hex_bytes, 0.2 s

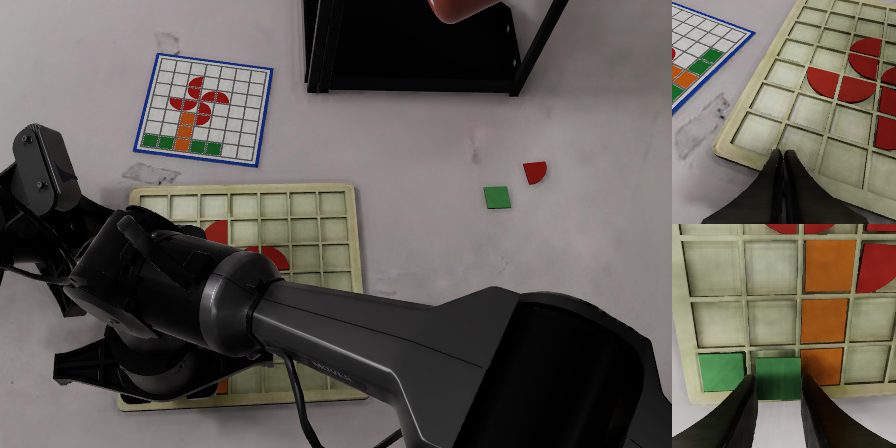R -67 676 190, 8 100 2, 99 -8 9, 24. L -132 687 338, 76 56 33, 40 -1 -91, 0. Camera 702, 9 89 45, 100 -10 0

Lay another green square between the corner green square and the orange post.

7F680C8477E17E580AE028008008008037F7803FFF
